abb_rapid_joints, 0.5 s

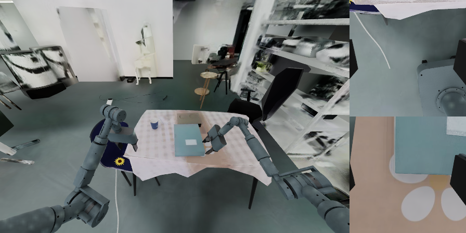R joints 159 -76 -115 -46 48 89 -85, 674 -240 107, 13 35 -93, 99 4 15, 88. L joints -133 -99 114 -100 -3 125 -18, 572 271 240, 14 -2 -99, -16 -99 0, 88. Base. Camera 120 -1 827, 79 -1 -61, -1 -100 0
T_ROB_R: MoveAbsJ [159.4,-75.9,-115.2,-46.1,48.2,88.6,-85.1], vmax, fine, tool0;
T_ROB_R: g_MoveTo 87.8;
T_ROB_L: MoveAbsJ [-132.7,-99.3,113.9,-100.4,-2.9,124.7,-17.8], vmax, fine, tool0;
T_ROB_L: g_MoveTo 87.6;
Set_base [0.0,0.0,0.0];

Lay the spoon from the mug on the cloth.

Set_base [24.9,-3.4,0.0];
